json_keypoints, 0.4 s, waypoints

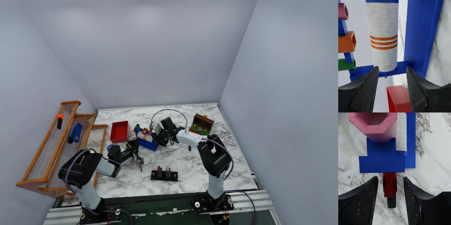R 366 -22 75, 33 62 -71, 88 -47 0, 41. L 377 123 70, 64 -74 -21, -22 9 -97, 43. Camera -111 -68 879, 67 -4 -74, -8 -100 -2
{"right": {"points": [326.2, -97.4, 159.5, 339.2, -8.0, 74.8, 393.0, -36.9, 74.5]}, "left": {"points": [299.8, 211.2, 95.2, 369.7, 125.6, 38.9, 383.4, 119.7, 100.4]}}

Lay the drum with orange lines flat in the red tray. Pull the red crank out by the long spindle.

{"right": {"points": [326.2, -97.4, 159.3, 339.0, -7.9, 74.7, 393.2, -37.0, 74.4]}, "left": {"points": [307.4, 203.4, 101.9, 378.1, 116.0, 49.3, 389.0, 110.4, 112.1]}}
